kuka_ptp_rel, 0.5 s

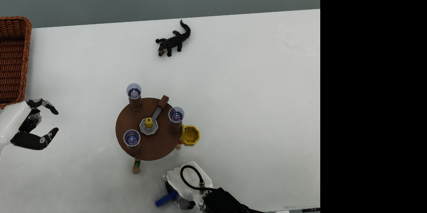R joints 8 -13 25 96 -132 9 -34, 234 -28 5, -26 62 -74, 92 39 0, 10, tips -65 121 165, -74 158 183, -68 118 134, -87 121 123, -107 124 112. L joints -12 50 -43 -92 79 14 -13, 387 216 181, 10 -88 -45, 97 -1 24, 29, tips 29 115 189, 31 179 200, 38 127 148, 59 132 142, 80 136 135. Camera 102 10 931, 37 -3 -93, -9 -100 0

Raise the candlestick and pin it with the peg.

R: PTP_REL {A1 0.49, A2 -5.44, A3 4.92, A4 11.96, A5 7.04, A6 7.96, A7 -3.11}
R: GRIP(0.0)
L: PTP_REL {A1 -6.99, A2 6.34, A3 -1.38, A4 -13.81, A5 3.45, A6 -5.57, A7 11.92}
L: GRIP(34.3)
